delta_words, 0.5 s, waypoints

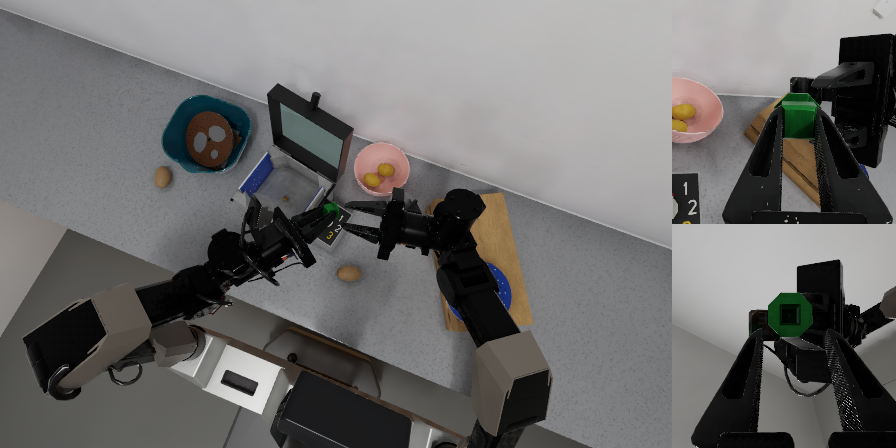R 24 579 158, -98 3 22, -13 74 -66, 41. L -16 577 163, 83 2 56, 49 -53 -69, 20. Camera 907, 0 97 24, 100 0 0

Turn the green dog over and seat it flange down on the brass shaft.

R right 82 down 40 near 46 tipaway 3 cw 8 tipright 30 open 1 L left 40 down 61 away 35 tipnear 7 ccw 1 tipleft 21 close 6
